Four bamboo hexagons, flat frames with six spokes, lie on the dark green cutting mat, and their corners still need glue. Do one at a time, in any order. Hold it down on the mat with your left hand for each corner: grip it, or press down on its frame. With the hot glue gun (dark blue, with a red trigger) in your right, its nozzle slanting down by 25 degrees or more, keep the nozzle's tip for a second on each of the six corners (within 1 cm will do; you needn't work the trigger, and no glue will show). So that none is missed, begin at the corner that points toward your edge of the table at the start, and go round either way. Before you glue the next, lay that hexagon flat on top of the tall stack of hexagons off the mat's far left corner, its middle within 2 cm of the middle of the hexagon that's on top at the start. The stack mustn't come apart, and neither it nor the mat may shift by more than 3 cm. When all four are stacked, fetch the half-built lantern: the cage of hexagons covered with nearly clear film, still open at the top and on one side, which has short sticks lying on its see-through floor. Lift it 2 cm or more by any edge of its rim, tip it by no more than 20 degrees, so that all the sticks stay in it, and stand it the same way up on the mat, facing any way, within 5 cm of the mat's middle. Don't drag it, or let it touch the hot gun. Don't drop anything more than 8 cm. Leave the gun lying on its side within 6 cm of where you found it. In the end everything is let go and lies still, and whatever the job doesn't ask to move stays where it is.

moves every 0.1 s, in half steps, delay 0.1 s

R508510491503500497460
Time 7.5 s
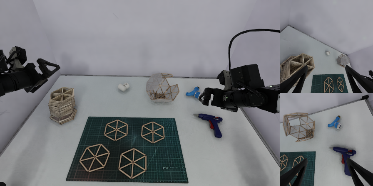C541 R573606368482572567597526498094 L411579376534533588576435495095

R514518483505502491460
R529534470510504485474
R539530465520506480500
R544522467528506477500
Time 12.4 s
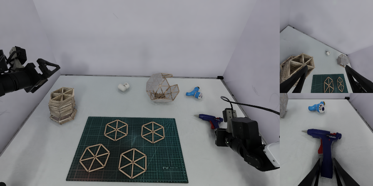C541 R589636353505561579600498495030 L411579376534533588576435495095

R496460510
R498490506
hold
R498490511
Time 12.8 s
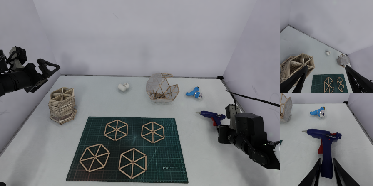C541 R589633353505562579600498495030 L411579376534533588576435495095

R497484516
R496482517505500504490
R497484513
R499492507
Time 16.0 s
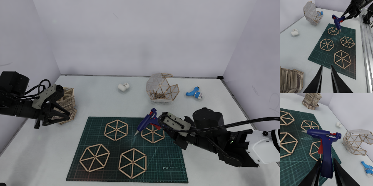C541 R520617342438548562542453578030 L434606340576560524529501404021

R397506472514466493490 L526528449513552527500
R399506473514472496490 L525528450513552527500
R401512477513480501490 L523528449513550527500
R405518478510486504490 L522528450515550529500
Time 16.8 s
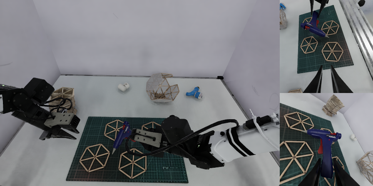C541 R498624335430551551523449583030 L442617326562578498476517404021

R486478504508502507490 L518534455511548530500
R487480502508500507490 L517536453511546530500
R490484505506500505490 L515538452508544531500
R492490501503500505490 L513534458509542529500
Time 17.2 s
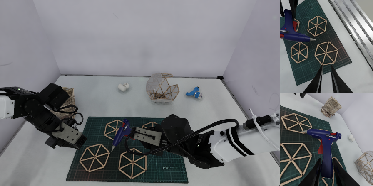C541 R498622336430548553525447581030 L447622319549587491451518415021

R496496499 L506526468507530522500
R497500497 L500526479504520517500
R500504497 L496526489502512510500
R501506498 L496528489499510507500
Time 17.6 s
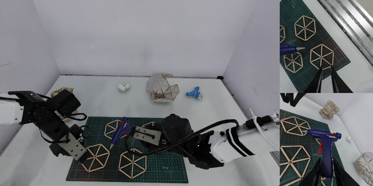C541 R497621336429546553526447580030 L448626316540591489439518423021

R501506498 L496532486496508507500
R501506498 L498528485496508507500
R501504498 L499526486498508506500
L498524485498506506500
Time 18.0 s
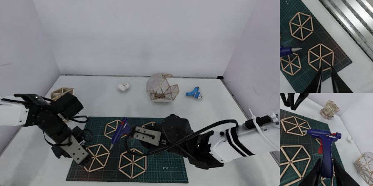C541 R497621336429546553526447581030 L448629315537592489437517425021

L498524485496506505500
L496518486496504505500
L496514486495504503500
L495510488495504503500
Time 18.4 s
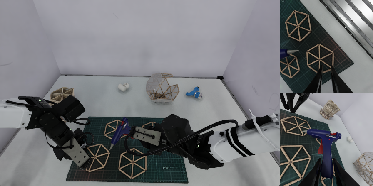C541 R497621336429546553526447581030 L449631315536592489435517426021

L496508486495504503500
L495508485495502503500
L495508485493502502500
L493506486493502502500
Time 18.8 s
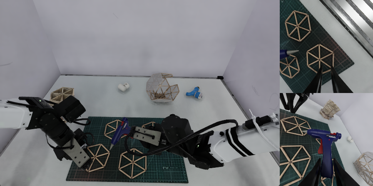C541 R497621336429546553526447581030 L449632315536593489435516426021

L495504490
L497502492
L498500493
L500498494
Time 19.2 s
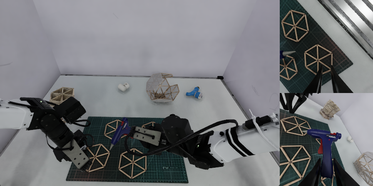C541 R497621336429546553526447581030 L448633314535593487434515426021

L500498494
L501498496
L503498497
hold
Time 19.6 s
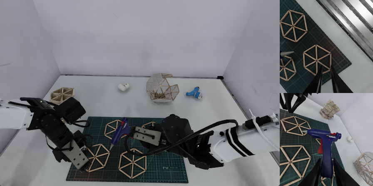C541 R497621336429546553526447581030 L448633313535593486434514426021

hold
hold
hold
R492504491 L500524494
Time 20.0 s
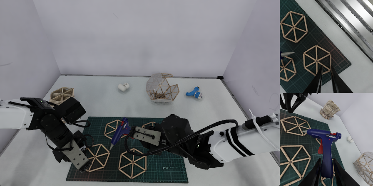C541 R497621336429546553526447581030 L448632313535593486434514426021

R483506483 L496548489
R469510468 L498560490
R459512462 L504554501
R452510464 L514530515508498497494
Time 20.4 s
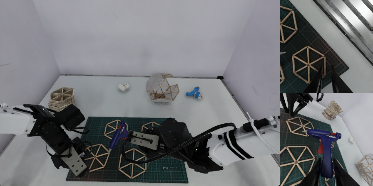C541 R494623330428548551522446581030 L446641309533593482433510426021

R452504469500508503490 L515512519510498495494
R468500485500510503490 L515502516508498497495
R475500492499512504490 L511502512505498497500
R481502497499512504490 L506502508
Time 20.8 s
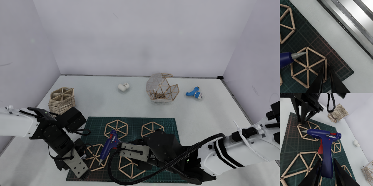C541 R487625324428548550521446581030 L447642310535593485433513427015

R481506497500510503490 L503502508
R481504494500508503490 L502502507
R483500496499508504490 L502502504
R486492504500508506490 L500508503
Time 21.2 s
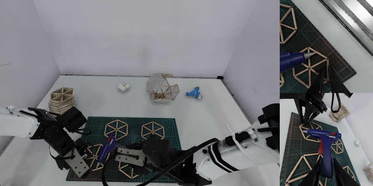C541 R485627321429549551521446581030 L448642311536592486434514427015

R491490508500508506490 L499514502
R495490512500508506490 L497518500
R496492510500506506490 L497520500
R496492510500506506490 L497520500
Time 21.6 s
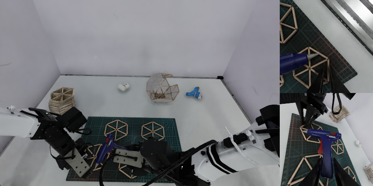C541 R484627321429548552522446581030 L448642311536592486434514426015

R496492510500506506490 L497520500
R495490509500506506490 L497520500502500501491
R495488509500504506490 L497520500502500501491
R495488506 L500518503
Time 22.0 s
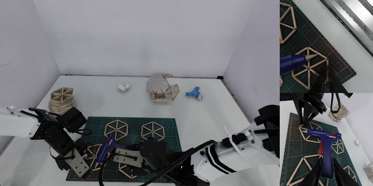C541 R484627322430548553524446581030 L447642311535593485434513426005

R497492503 L505518507
L505518507
L505518507
L505518507
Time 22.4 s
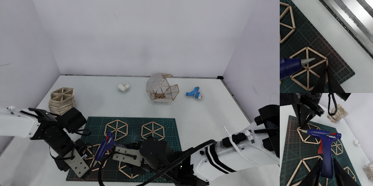C541 R483626322430547554526446580030 L447642311535593485434512426005

L505518507
L503518505498500506500
L503518505491500511500
L503518505491500511500
L505512507496502507500
L503516505
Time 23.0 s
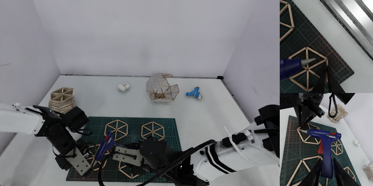C541 R483626322430547554526446580030 L447642311531593480434506425005

L503518505
L503518505
L503518505
L503518505
L503518505
R495502496 L503518505
R492506493 L503518505
R487508491 L503518505
R482512490 L503518505
R479512490 L503516505
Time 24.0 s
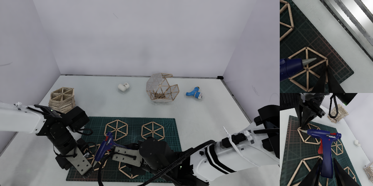C541 R482627321429547553525446581030 L447642311531593480434506425004

R481510491 L503518505
R481508494 L503518505
R481506494 L503518505
R483506496 L503518505
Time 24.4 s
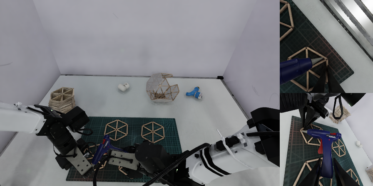C541 R480628320429547553524446581030 L447642311531593480434506425004

R489504498 L503518505
R493502499 L503518505
R496502502 L503518505
R494502500 L503518505
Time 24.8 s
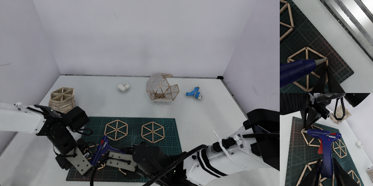C541 R479629320429547553525446581030 L447642311531593480434506425004

R496502499 L503518505
L503518505
L503518505
L503518505
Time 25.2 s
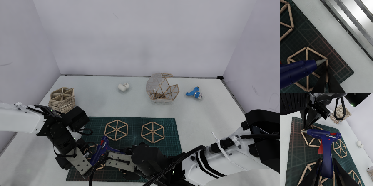C541 R478629319430547553525446580030 L447642311531593480434506425004

L503518505
L503518505
L503518505
L503518505
L503518505
L503518505
L503518505
L503518505
L503518505
L503518505
R522490508 L503516505
R541484514 L503518505
R548480515 L503518505
R556482515 L503518505
R551484515 L503518505
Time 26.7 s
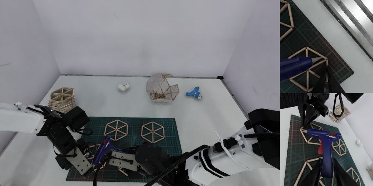C541 R483629321431547554527447580030 L447642311531593480434506425004

R545490510 L503518505
R537492506503494500490 L503518505
R531488503503494500490 L503518505
R527484502504494501490 L503518505
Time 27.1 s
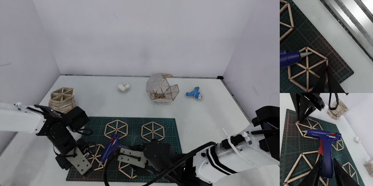C541 R488630323432548555527447580030 L447642311531593480434506425004

R523484501503494503490 L503518505
R523490501503494503490 L503518505
R520496501502494501490 L503518505
R520498501503494500490 L503518505
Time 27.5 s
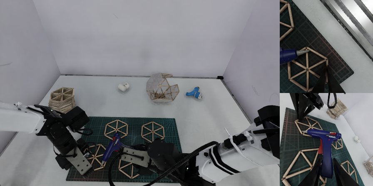C541 R490630323431547555527447580030 L447642311531593480434506425004

R518496500 L503518505
R517496499 L503518505
R515496498 L503518505
R515496498 L503518505
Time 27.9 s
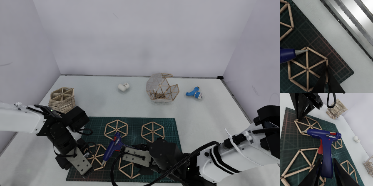C541 R490630324430547555527447580030 L447642311531593480434506425004

R515496498 L503518505
R513496498 L503518505
R507498498 L503518505
L503518505
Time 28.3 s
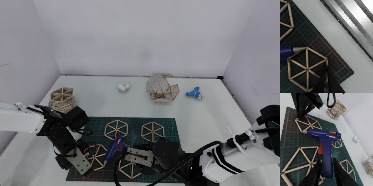C541 R492629324430546554526446580030 L447642311531593480434506425004

L503518505
L503518505
L503518505
L503518505
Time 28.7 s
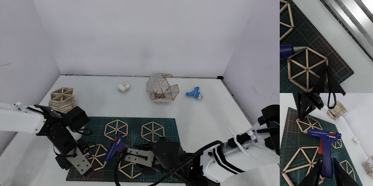C541 R492629323429546553525446580030 L447642311531593480434506425004

L503518505
L503518505
L503518505
L503518505
L503518505
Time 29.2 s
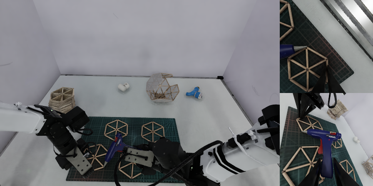C541 R492630323430547553524446580030 L447642311531593480434506425004

L503518505
L503516505
L503516505
R502500504507500498490 L503518505
R502500507512500495490 L503518505
R502500507512500495490 L503518505
R502500507511502496490 L503518505
R503502505508502497490 L503518505
R503502505507504498490 L503516505
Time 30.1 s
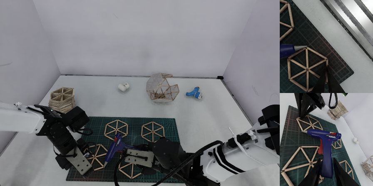C541 R492629323429546553523443579030 L447642311531593480435506425004

R503502505507504498490 L503518505
R503502505505504497490 L503518505
R503502505504504498490 L503518505
R503504505 L503518505
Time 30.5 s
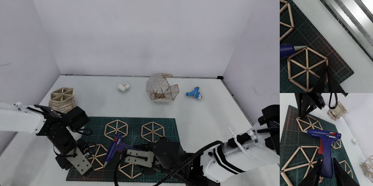C541 R492629323429546554522442579030 L447642311531593480435506425004

R503504505 L503518505
R503504505 L503518505
R502504504 L503518505
R502504504 L503518505
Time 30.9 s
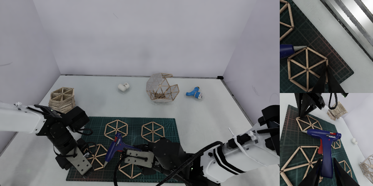C541 R492629323430546554522441578030 L447642311531593480435506425004

R502506504 L503518505
R502506504 L503518505
R502506504 L503518505
R502504504 L503518505
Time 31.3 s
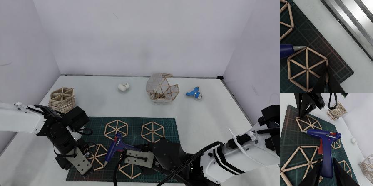C541 R492629324430545555523441578030 L447642311531593480435506424004

R502504504 L503516505
R502504504 L503518505
R503504503 L503518505
R506490524 L503514505
R510478543496502502490 L503512505
R510474549 L503510505
R511476557495500503490 L503510505
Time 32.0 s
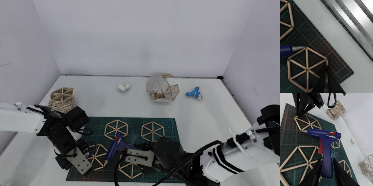C541 R495629329433546558526441577030 L447642311531593480435506424004

R494476534493492505490 L503510505
R480478514493484508490 L503510505
R475480505491480508490 L503510505
R473486498491478508490 L503510505
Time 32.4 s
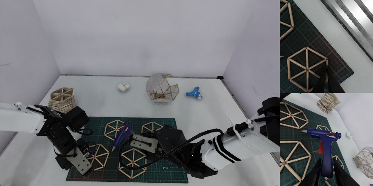C541 R498628337436546562531441575030 L447642311531593480435506424004

R473488495491478508490 L503510505
R471496491492478506490 L503510505
R471502488492478506490 L503510505
R469504487491480508490 L503510505
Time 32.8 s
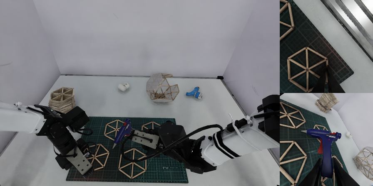C541 R499630340436547561530443576030 L447642311531593480435506424004

R468496485492480509490 L503510505
R470492482493480508490 L503510505
R470490479493480508490 L503510505
R470490479492480506490 L503510505
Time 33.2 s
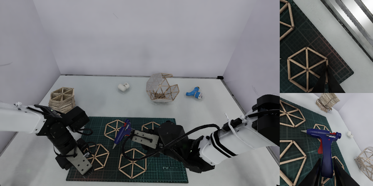C541 R498630340435546560530443576030 L447642311531593480435506424004

R472490481492482506490 L503510505
R472490481492482506490 L503510505
R475492481493482505490 L503510505
R482496481495486503490 L503510505
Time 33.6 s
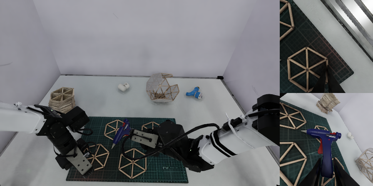C541 R496629340432546558529444578030 L447642311531593480435506424004

R488500484496488502490 L503510505
R494502489497492500490 L503510505
R495500493 L503510505
L503510505
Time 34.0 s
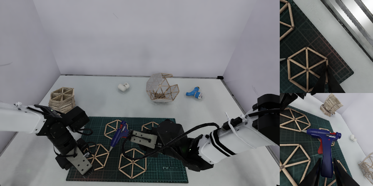C541 R495630338429547553525446580030 L447642311531593480435506424004

L503510505
R500496503 L503510505
R500496503 L503510505
R500496503 L503510505
R500496503 L503510505
R500496503 L503510505
L503510505
L503510505
L503510505
L503510505
L503510505
L503510505
L503510505
L503510505
L503510505
L503510505
L503510505
L503510505
L503510505
R480486520500498500490 L503510505
R464478535500494500490 L503510505
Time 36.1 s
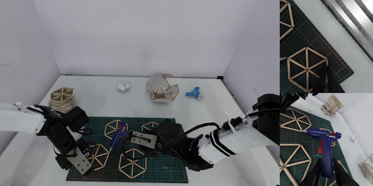C541 R495629338429547553525446581030 L447642311531593480435506424004

R460476540500492500490 L503510505
R464500535497492497490 L503510505
R476538519492490491490 L503510505
R478556510491490486490 L503510505
